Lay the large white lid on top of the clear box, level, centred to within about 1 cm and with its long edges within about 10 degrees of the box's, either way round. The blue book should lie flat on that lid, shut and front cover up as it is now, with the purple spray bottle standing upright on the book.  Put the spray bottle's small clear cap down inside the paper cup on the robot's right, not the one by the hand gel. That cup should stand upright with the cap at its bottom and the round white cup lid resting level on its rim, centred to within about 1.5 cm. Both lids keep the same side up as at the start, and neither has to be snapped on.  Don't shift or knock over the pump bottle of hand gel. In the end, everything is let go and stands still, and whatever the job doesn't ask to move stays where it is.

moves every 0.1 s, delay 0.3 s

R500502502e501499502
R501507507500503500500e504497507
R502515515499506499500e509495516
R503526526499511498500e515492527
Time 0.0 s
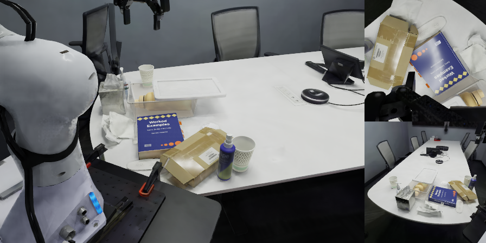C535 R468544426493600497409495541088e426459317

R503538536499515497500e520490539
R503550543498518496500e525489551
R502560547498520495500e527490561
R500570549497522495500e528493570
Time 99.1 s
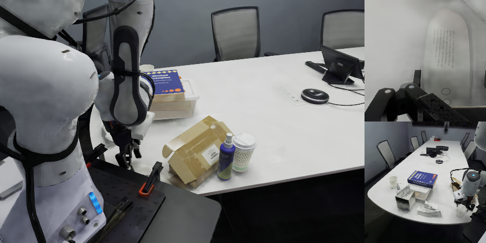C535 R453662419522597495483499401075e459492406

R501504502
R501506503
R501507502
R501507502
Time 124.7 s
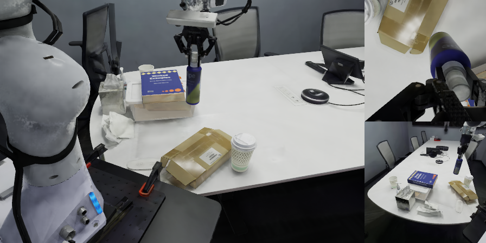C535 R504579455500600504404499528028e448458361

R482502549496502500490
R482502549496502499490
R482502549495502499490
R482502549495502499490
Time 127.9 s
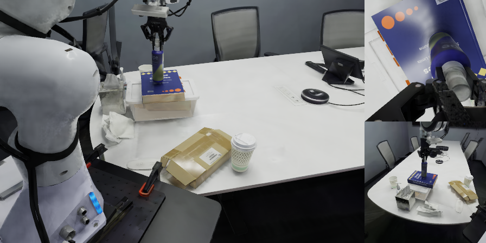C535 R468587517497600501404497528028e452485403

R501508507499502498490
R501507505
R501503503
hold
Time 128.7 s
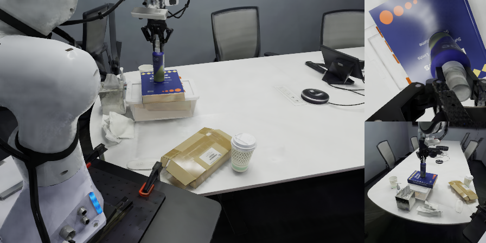C535 R468590520500600501405499530028e452488405

R500499496
R500499496
R499499497
R499499497
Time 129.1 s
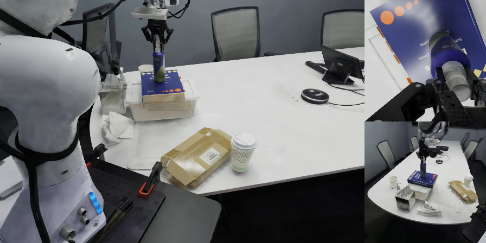C535 R469590520500600500405500530028e452488405

R499499497
R499498498499500500522
R499496498499500500522
R499474498500500500522
R500453499500500500513
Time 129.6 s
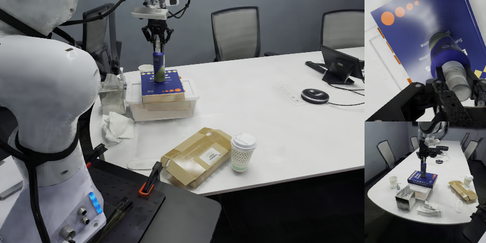C535 R469590519500600500405500530028e452488405

R500442499
R499440500
R497457500
R496475501
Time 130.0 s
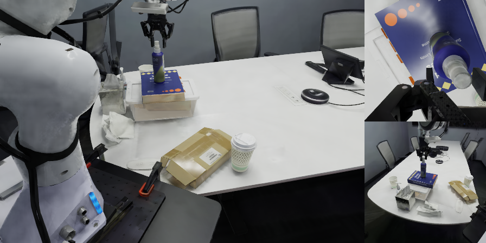C535 R469583519500600499405500530050e451486404

R496493501
R496503502
R496506503
R496505503
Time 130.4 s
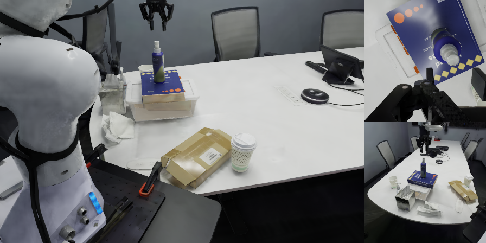C535 R470568518501600499405502530050e450482401

R496505503
R496505503
R497505503
R497504503
R498502503
R499500504
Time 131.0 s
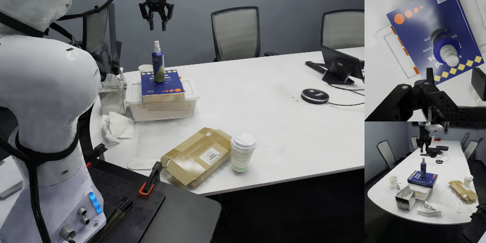C535 R469568518501600498405501530050e450482401

R500499504
R501499503
R502499503
R502500502
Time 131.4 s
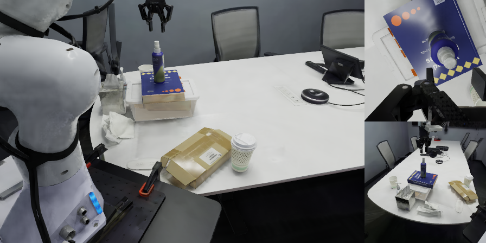C535 R468569518500600498405500530050e450483401

hold
hold
hold
hold
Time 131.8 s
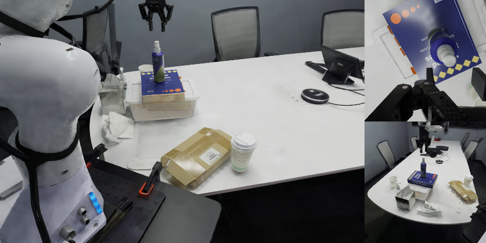C535 R469569519500600499405500530050e450483401

hold
hold
hold
hold
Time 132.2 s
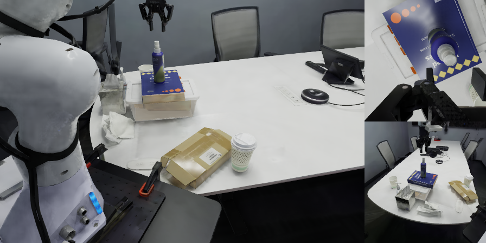C535 R469569519500600499405500530050e450483401

hold
hold
hold
hold
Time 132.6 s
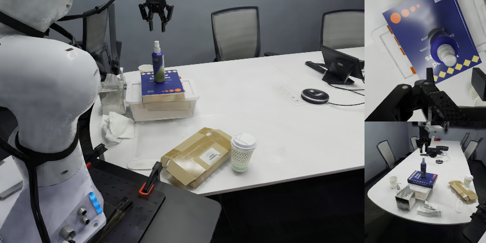C535 R469569519499600499405500530050e450483401

hold
hold
hold
hold
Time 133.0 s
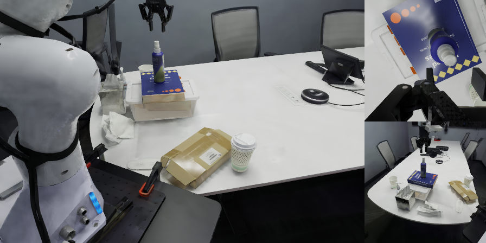C535 R469569519499600499405500530050e450483401

done
